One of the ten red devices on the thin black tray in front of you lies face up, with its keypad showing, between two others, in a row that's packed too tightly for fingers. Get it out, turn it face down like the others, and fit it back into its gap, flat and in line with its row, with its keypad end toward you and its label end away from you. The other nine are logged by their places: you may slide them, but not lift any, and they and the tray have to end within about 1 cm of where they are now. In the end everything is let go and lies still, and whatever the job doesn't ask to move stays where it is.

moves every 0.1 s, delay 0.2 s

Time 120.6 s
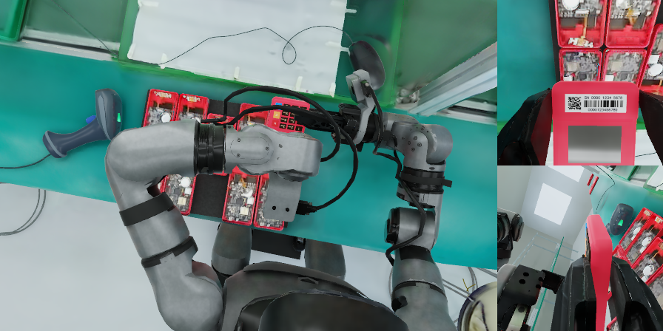C587 R518637279401496516503590544014e566635233 L512648260495600501401495514063e467598259

R498499499 L500500500500499500518
L500500500500500500518
L500500500501500500512
hold
hold
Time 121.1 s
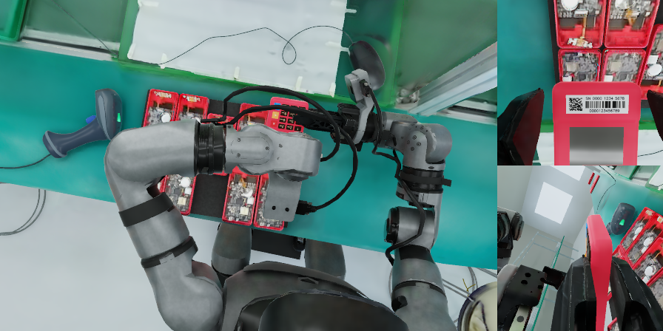C587 R517637279401496515503590544014e566635233 L512648260495600501401495513078e467597259

hold
hold
R501500500508501499490 L502479507503500500500
R501500500516501498490 L504458513505500499500
R500500500535502495490 L507452523505500498500
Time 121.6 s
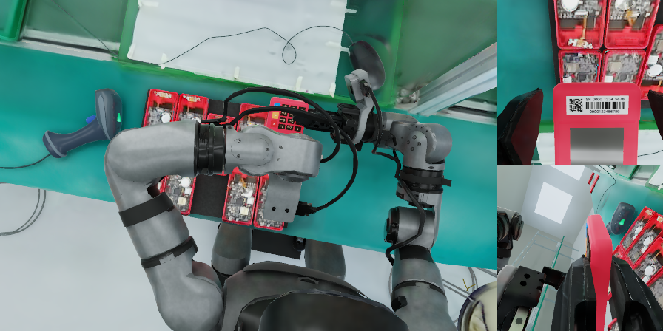C587 R517637279401496515503589545014e566635233 L512647260495600502401495514079e467596258

R500500500549503492490 L508458530503500498500e511476496
R500499500562503490490 L508466538502500499500e517476496
R500498500569503489490 L507470541501500500500
R500498500572503489490 L505480537500500500500
R499499500573503488490 L503483532
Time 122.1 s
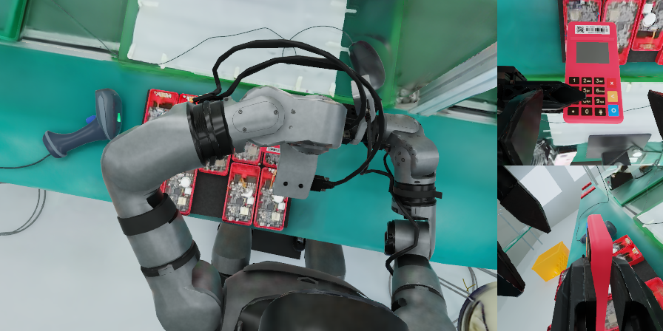C587 R517638279401495515511546588013e566639228 L515629273497599512401495514079e471587257

R500502500572504488490 L500490519
R501503499571505488490 L499495509
R502502499572505489490 L499499502
R502503498571504489490e490466539 Le503489494
R501502494568507485490 Le504487493
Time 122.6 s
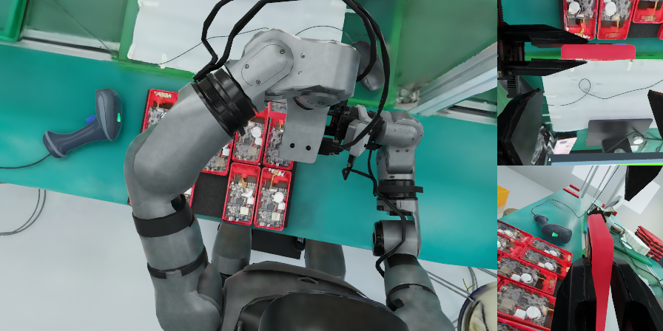C587 R517636280401495513514442580013e563640229 L516623283497599512401495514079e479583256

R502508494544503493490
R503509497547501492490e540476502 L499503501
R501511500551497490490e539475501 L500500501
R498511496564496489490e531487493 Le504490494
R505509494562497490490e527492490 Le504488493
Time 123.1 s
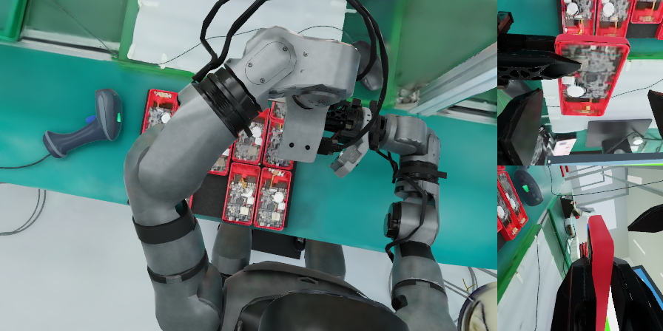C587 R517635281402497519506402516013e566633235 L516624283496599511401495514079e480580255

R501502486553492492490
R495499485528491497490 L498502500
R497497495509497501490
R501497500503500502490
R502497501
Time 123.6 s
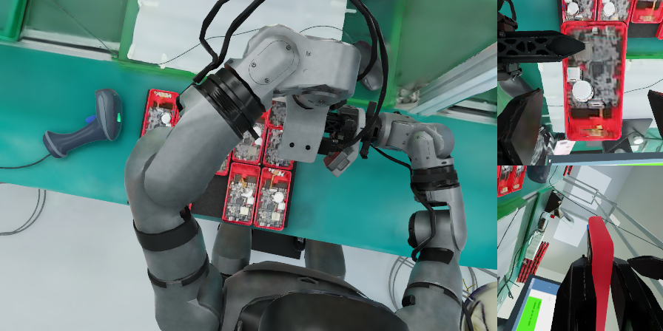C587 R517638280401499513496410457013e574630233 L516623283496599511401495514079e481578254

R502498501
R502498501
R502498501
R502499501
R502499501
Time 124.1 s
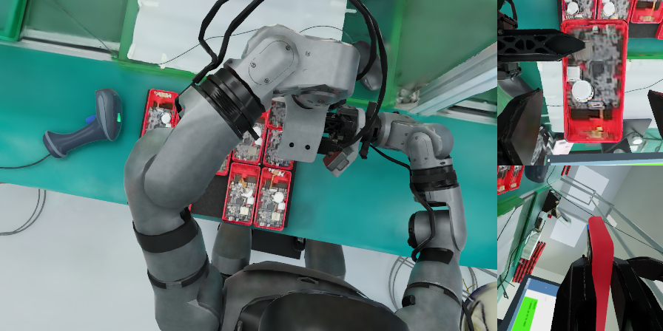C587 R517637279401497513497411455013e574630233 L516623283496599512401495514079e481578254

hold
hold
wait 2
L500511506501501500500
L500522512501501501500
L498525515
